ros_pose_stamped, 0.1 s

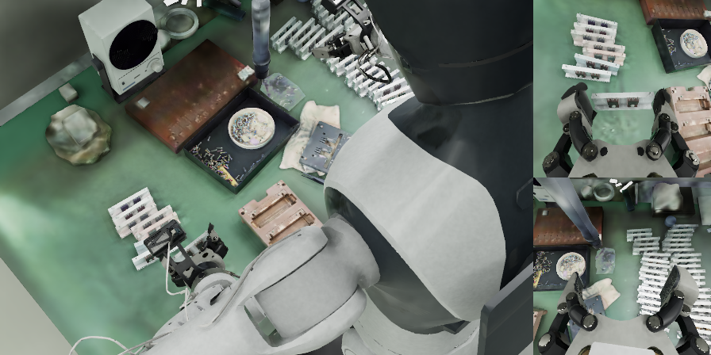R 460 -247 196, 81 11 -58, 14 -99 1, 120. L 306 243 84, 81 -20 -55, -6 -97 25, 91. Camera -182 448 1266, 38 -31 -87, -63 -78 0
right_pose: {position: {x: 0.4599, y: -0.2465, z: 0.1965}, orientation: {x: -0.886, y: -0.066, z: -0.459, w: 0.029}}
right_gripper: {position: 0.1202}
left_pose: {position: {x: 0.3058, y: 0.2434, z: 0.0840}, orientation: {x: 0.881, y: 0.030, z: 0.454, w: 0.128}}
left_gripper: {position: 0.0914}

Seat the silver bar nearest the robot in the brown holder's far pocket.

left_pose: {position: {x: 0.3081, y: 0.2158, z: 0.0899}, orientation: {x: 0.907, y: 0.037, z: 0.389, w: 0.159}}
left_gripper: {position: 0.0726}
